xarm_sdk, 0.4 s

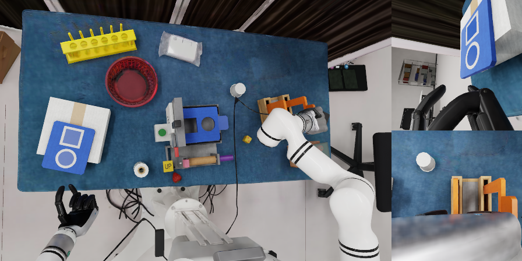R 453 -284 182, 32 9 -94, 20 -98 -2, 28, tips -11 97 119, -29 120 145, -26 72 85, -38 80 64, -56 81 57. L 232 424 124, 75 61 -27, -4 -36 -93, 32, tips 24 95 113, 48 127 137, 41 79 83, 54 82 67, 68 86 54. Camera 348 258 949, 6 -25 -97, 0 -97 25
right.set_servo_cartesian([453.2, -284.0, 182.4, -178.8, -19.5, 11.2])
right.set_gripper_position(240)
right.move_thumb(-10.7, 97.1, 118.6)
right.move_index(-28.6, 119.9, 145.3)
right.move_middle(-25.9, 71.6, 85.4)
right.move_ring(-37.6, 79.9, 64.4)
right.move_little(-55.8, 81.0, 57.0)
left.set_servo_cartesian([232.3, 424.2, 124.5, -105.9, -14.1, -46.8])
left.set_gripper_position(280)
left.move_thumb(23.9, 94.6, 113.4)
left.move_index(48.1, 126.8, 137.0)
left.move_middle(40.5, 79.1, 83.0)
left.move_ring(53.7, 81.6, 66.8)
left.move_little(68.0, 85.5, 54.2)

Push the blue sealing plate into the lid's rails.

right.set_servo_cartesian([453.2, -284.1, 182.4, -178.8, -19.5, 11.2])
right.set_gripper_position(287)
right.move_thumb(-10.6, 97.2, 118.4)
right.move_index(-28.6, 119.5, 145.2)
left.set_servo_cartesian([230.0, 421.6, 98.2, -96.5, -7.3, -60.3])
left.set_gripper_position(328)
left.move_thumb(23.7, 94.8, 113.1)
left.move_index(48.0, 126.0, 136.9)
